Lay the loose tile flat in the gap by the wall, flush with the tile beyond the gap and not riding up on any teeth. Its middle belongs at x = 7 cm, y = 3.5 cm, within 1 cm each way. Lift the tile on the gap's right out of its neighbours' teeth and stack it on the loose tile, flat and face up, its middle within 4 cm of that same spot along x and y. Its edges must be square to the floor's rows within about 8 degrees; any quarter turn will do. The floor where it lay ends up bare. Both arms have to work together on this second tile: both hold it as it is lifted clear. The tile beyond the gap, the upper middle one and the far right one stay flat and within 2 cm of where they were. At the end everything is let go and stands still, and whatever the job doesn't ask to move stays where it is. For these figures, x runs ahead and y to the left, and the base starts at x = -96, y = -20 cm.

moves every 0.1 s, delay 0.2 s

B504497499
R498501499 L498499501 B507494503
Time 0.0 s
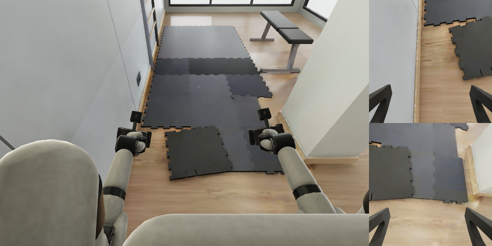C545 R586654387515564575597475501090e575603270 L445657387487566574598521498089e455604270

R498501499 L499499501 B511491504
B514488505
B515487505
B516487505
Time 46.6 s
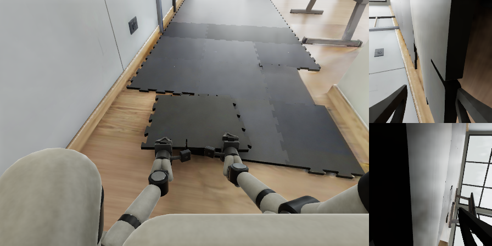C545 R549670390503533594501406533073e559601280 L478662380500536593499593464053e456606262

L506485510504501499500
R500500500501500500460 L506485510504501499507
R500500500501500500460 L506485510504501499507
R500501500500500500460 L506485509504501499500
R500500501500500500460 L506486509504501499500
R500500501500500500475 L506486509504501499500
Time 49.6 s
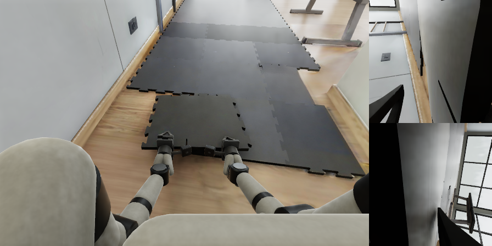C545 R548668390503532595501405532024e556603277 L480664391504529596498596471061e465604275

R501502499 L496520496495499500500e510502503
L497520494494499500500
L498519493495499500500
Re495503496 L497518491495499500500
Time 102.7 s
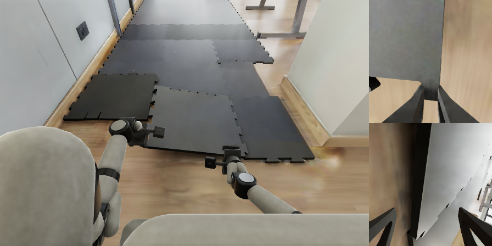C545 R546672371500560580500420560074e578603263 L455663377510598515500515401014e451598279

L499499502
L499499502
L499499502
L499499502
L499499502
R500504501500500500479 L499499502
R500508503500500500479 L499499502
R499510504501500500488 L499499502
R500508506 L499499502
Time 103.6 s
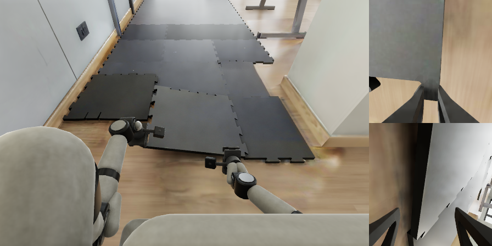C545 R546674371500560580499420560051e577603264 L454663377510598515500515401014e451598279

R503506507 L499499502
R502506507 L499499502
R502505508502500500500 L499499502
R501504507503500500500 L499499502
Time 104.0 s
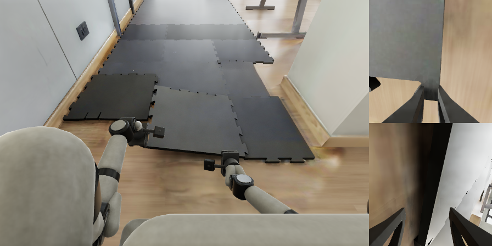C545 R546679372500560580500420560052e573604266 L454663377510598515500515401014e451598279

R502503507504500500500 L499499502
R502503506504500499500 L499499502
R502503506503500499500 L499499502
R501503507503500500500 L499499502
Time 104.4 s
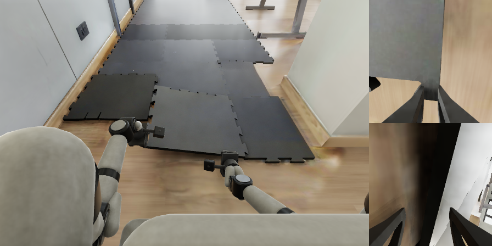C545 R546681373500557582500418557052e571604268 L455663377510598515500515401014e451598279

R501500510 L499499502
R502498513502500499500 L499499502
R501496515503500499500 L499499502
R501497516 L499499502
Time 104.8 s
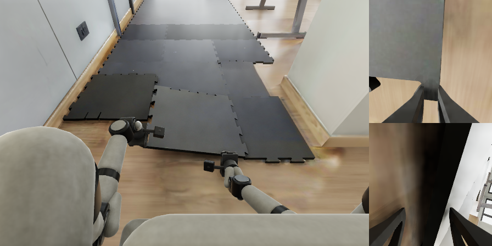C545 R546682376500555584500416555052e567603272 L454663377510598515500515401014e451598279

R500498514 L499499502e495498501
R500497514502500500500 L499499502e495498501
R501497514 L499500502
R501498514e486498511 L499501502
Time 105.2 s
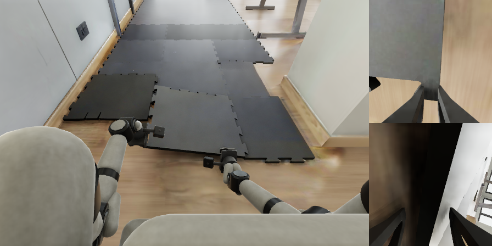C545 R547682381500553585500415553052e563602277 L455663377510598515500515401014e450597279

R500496511502500500500e489500505 L499501502
R498496506 L499501502
R497497502 L499501502
R500497503501500500500 L499501501
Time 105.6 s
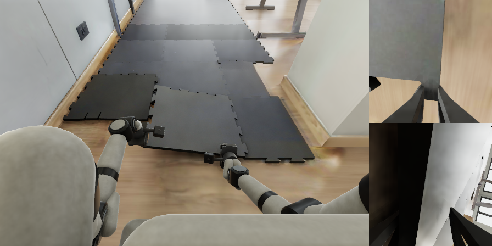C545 R547680385500551586500414551052e561601279 L454663377510598515500515401014e450597279

R501496503 L499501501
R501497503501500499500 L499501501
R501494504502500500500 L499502501
R501491504503500500500e498506492 L499502501
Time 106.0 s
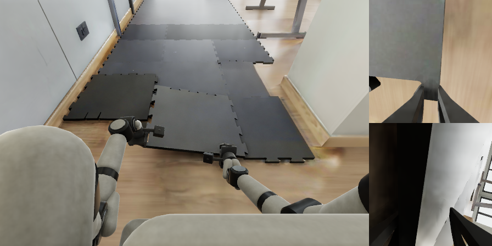C545 R546680385500551586500414551052e561601278 L454663378510598515500515401014e450597279

R501489505504500500500e498507490 L499502501
R501489505504500499500 L500502500
R502488505504500499500 L500503500
R502486506504500499500 L501503499
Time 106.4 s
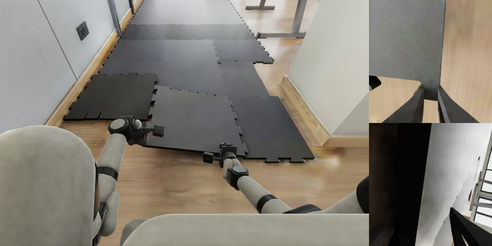C545 R546679385500549587500413549053e560603276 L454662378510598516500516401014e450597279

R502485507505500499500 L501503498
R501485507505500499500 L502503498
R501484508505500499500 L501504499
R499483509506501499500 L501504499
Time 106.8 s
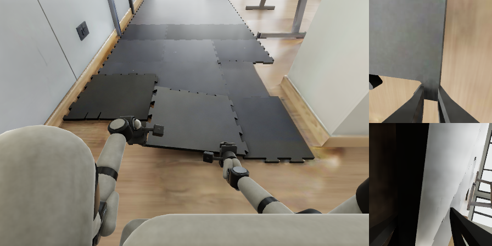C545 R546677385499547588500412547053e561604274 L454662379509598517500517401015e450597279

R500483509506501499500 L500504500e496497503
R500483510506501499500 L500504500e496496503
R499481511507501499500e493503497 L500504500
R498480511507501499500e492504497 L500504500
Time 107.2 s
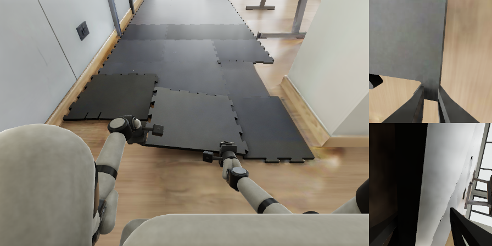C545 R545675385500544590500410544053e560604273 L453662380509598517500517401015e449596281

R498479512508501500500 L500504501
R498478513508500500500 L501504501
R497477513508500500500 L501504501
R498476514508500499500 L501504501
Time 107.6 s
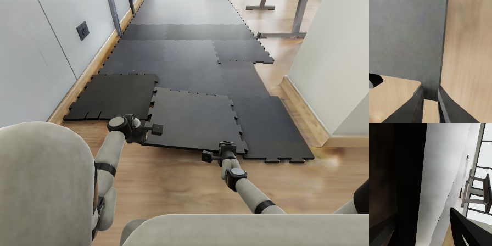C545 R545674384501541591501409541053e559605272 L452662380508598516499517401015e448595282

R497474515508500499500 L501504501
R496473515508500499500e492501500 L502504501
R498474516508501499500e492501501 L502503500
R499477515507501500500 L503504499
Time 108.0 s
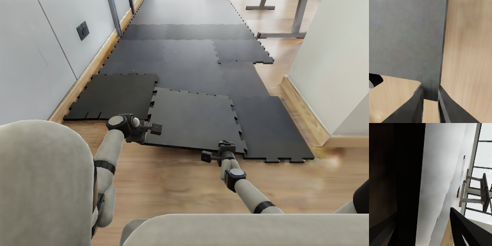C545 R544672384501539592500408539054e558606272 L451662381508598516499516401015e448594283

R499478515506500500500 L504504499
R499478515506500500500 L504504499
R499478515506499500500 L503504498
R499478515506499500500 L502504498
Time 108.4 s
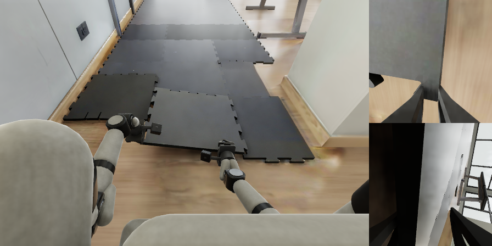C545 R544672385502538592500407538054e557606271 L451662381508598517499517401015e448594283

R499479514506500499500 L502504498
R499479514506500499500 L502504498
R499479514505500500500 L502503498
R499480514505500500500 L502503498
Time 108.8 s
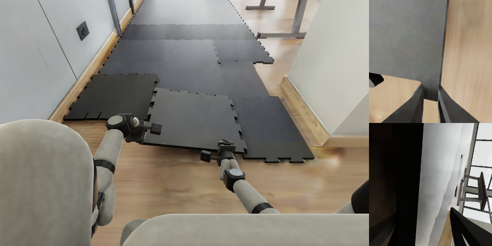C545 R544672385502538593500407538054e557606271 L451662381508598517499517401015e448594283

R499480514505500500500 L502502498
R499480514505500500500 L502502498
R499480514505500500500 L501502498
R499481514505499500500
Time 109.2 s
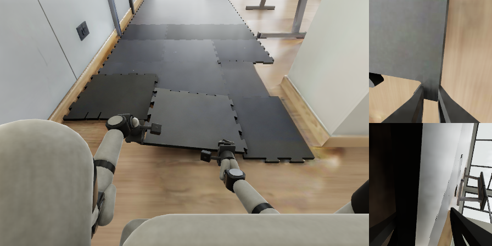C545 R544671385502538593500407538054e557606271 L451663381509598517500517401015e448594283

R499481514505499500500
R498481514505499500500
R498480514505499500500
R498481514505499500500
R499481514505500500500
R498481514505499500500
R498481514505499500500
R500500500500500500500
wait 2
R500498501
R500497502501500500460
R499496502502500500460
R498493504503500500460
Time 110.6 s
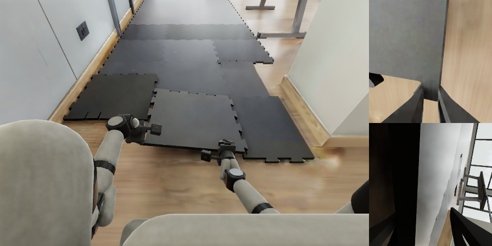C545 R544672384502538592501408538034e557606270 L451663381509598516500516401015e449594283

R498490506504500500474
R497490506504500500475
R497490506504500500475
R496490506503500499476
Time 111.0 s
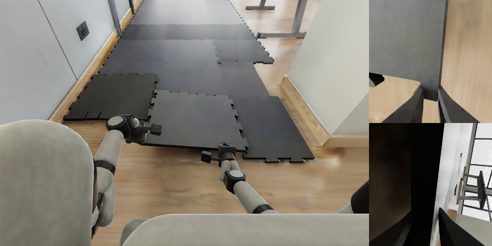C545 R545672384503536593501407536025e556607270 L451663381509598516500516401015e449594283

R496490506503499499490e492502499
R495489507504499500490e491502499
R494489506504499500490
R494489507504499500490
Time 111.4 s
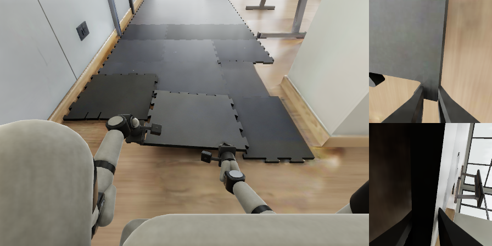C545 R545671384503534594501406534024e555607269 L451663381509598516500516401015e448594283

R494488507504499500490
R494488507504499500490
R493488507505499500490
R493488507504499500490
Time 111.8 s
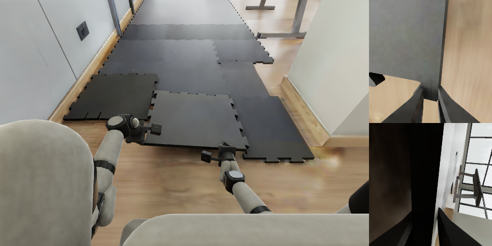C545 R545670384504532595501405532023e554607269 L451663381509598516500516401015e448594283

R493489507503499499490
R493490507
R493490507
R493490507
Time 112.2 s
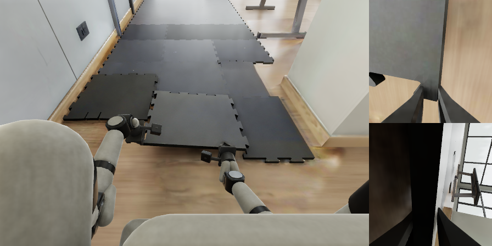C545 R545670384504531595501405531022e554607269 L451663381509598516500516401015e448594283

R493490507
R493490507
R493490507
R493491507
R493490507
R493490507
R493490507
R493490507
R493490507
R493491507
R493489507 L500501500
R493488507 L500502500
R493487507 L499503500
R493486507 L500504499
R494487507 L500504499
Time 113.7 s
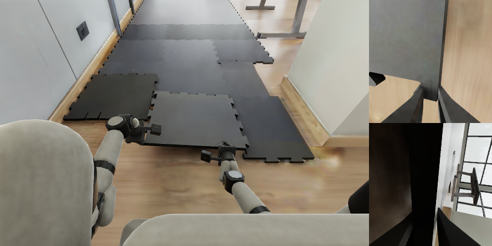C545 R544668384505531595501405531021e554607268 L451663381509598517500517401016e448594283

R494488506 L501504499
R494489506 L500504499
R494489506 L501504499
R494488506 L501505498
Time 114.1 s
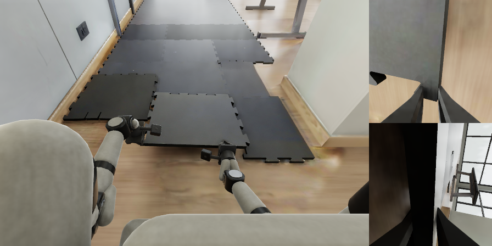C545 R544667384505531595501405531021e554608267 L450664381509598517500517401016e449594283

R494487506 L501506498
R494488506502498500490 L501507497
R494489506503498500490 L501507497
R494489506503498500490e496501500 L501507497
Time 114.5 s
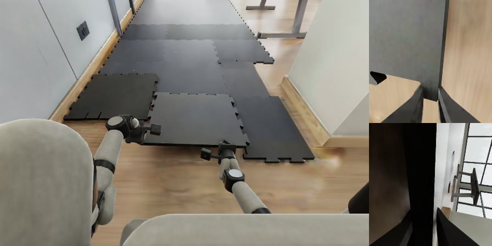C545 R544666384505532595501405532021e554608266 L450663382509598517500517401016e448593284

R494489506503498500490e496501500 L501507496
R495489506503498499490 L501507497
R495490506503498499490 L502507496
R495490506503498499490 L502507497
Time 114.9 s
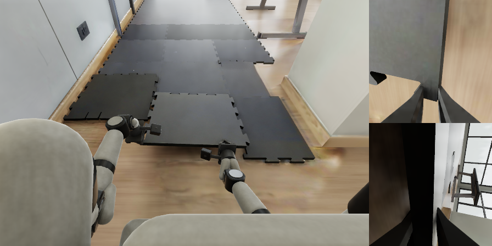C545 R544666384504532595501405532021e554608266 L450663382509598517500517401016e448593284

R495491506 L502507496
R495492505 L502507496
R496494504 L502508495
R496496503 L502508495
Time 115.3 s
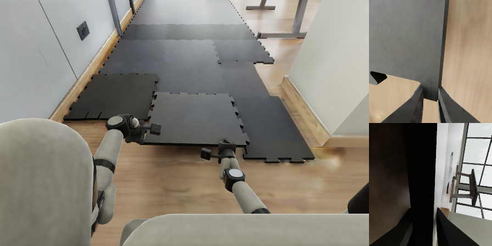C545 R544665385504531595500405531020e554608266 L450663382508598518500518402016e448593284

R497496503 L502508495
R497497502 L503508495
R497498502 L503508495
R497498502 L502506496
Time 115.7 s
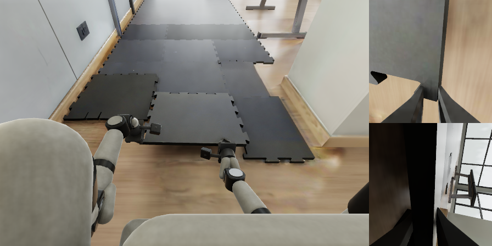C545 R544664385503530595499405530020e554608266 L450663383508598518500518402018e449593284

R497498501 L502506496
R498499501 L502506496
R497499501 L502504497
R498499501 L502504497
R498499501 L502504497
R498499501 L501504497
R497499501 L501504497
R498499501 L502504497
R498499501 L502504497
R498499501 L501504497
R498499501 L501504497
R498499501 L502504497
R498499501 L501502498499500500540
R498499501 L500500500499500499540
R498500501 L499501499499500499540
R499503499 L498504495498500500532
R499504499 L497503495498500500519
R499504499 L497504494497500500509
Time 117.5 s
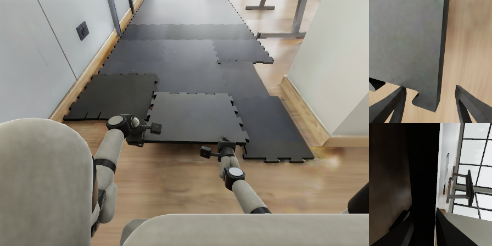C545 R543663386503528596500404528019e554608266 L451663383509598519500519402068e449593284

R499504499 L494496493
R499504499 L491488491
R499504499 L489482492
R499504499 L486484490
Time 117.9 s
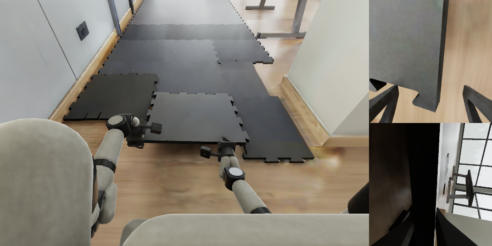C545 R543663386503528596500404528019e554608266 L451658383510598520499520402073e448594282

R499504499 L497495485504499502500
R499504499 L508506480511499503500
R499505499 L513515477514499504500
R499505499 L514518475512499504500
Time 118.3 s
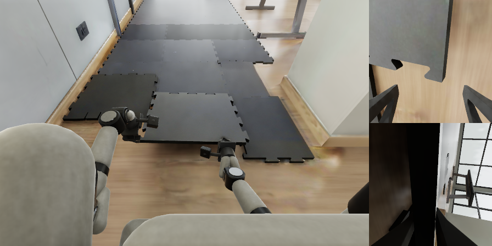C545 R543663386503528596500404528019e554608266 L451652382508594533500533406073e446598273

R499504499 L515514478513499503500e500515461
R499505499 L515510481515500503500e501512463
R499505499 L513510480515500504500
R499505499 L514510480514499504500
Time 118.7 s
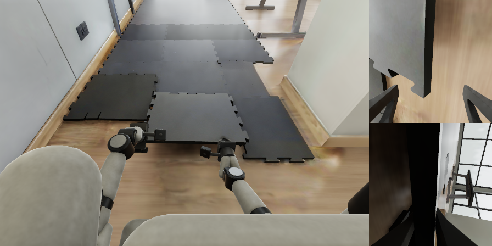C545 R543663386503528596500404528019e554608266 L457654376504584554499554416073e448605258

R500505499 L519515486513500502500
R500505499 L520514496513500501500
R500505499 L519513502513500500500
R500505499 L520511504513500500500
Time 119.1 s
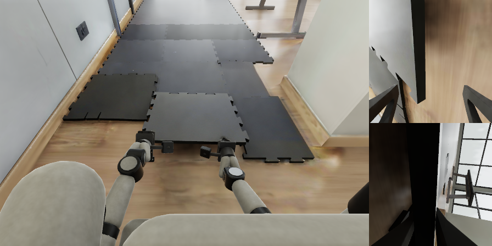C545 R543663386503528596500404528019e554608266 L463658372502572569498569428073e451608251

R499505499 L520513504513500500500
R500505499 L522514503513500500500
R500505499 L513512505509500500500
R500505499 L504508508506500500500
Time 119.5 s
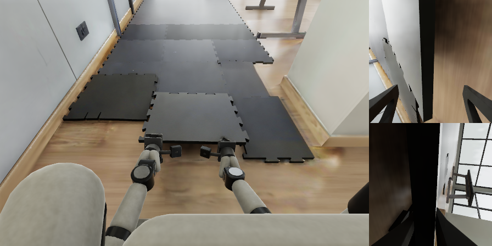C545 R543663386503528596500404528018e554608266 L472660376502554584498584446073e457609252

R500505499 L500506510505500500500
R500505499 L501502513506500500500
R500505499 L500504517506500500500
R500505499 L498506520506500501500
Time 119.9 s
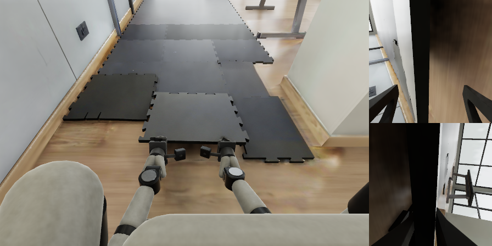C545 R543663386503528596500404528018e554608266 L474662379503547588499588453073e460610255

R500505498 L499505521505500501500
R500505499 L501503519505500501500
R500505499 L500503516504500500500
R500505499 L499504508
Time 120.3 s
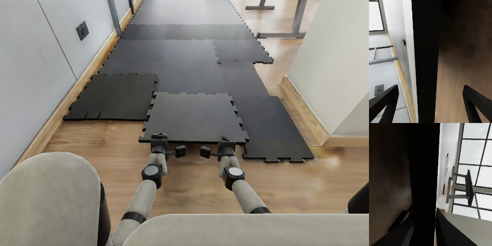C545 R543663386503528596500404528018e554608266 L474663387502538592499592462073e463608264

R500505498 L499503507501500501500
R500505498 L499504506
R500505499 L499504507501500500500
R500506498 L499503508502500500500
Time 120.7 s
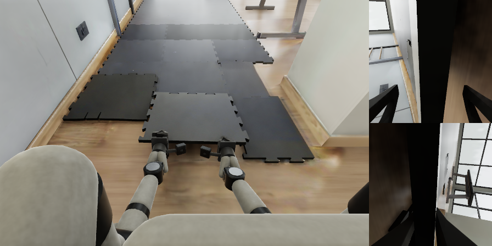C545 R543662386503528596500404528018e554608266 L474664390502536593499593464073e465606270

R500507498 L499504507
R500507498 L500504507501501501500
R500507498 L499502504
R500507498 L499503501
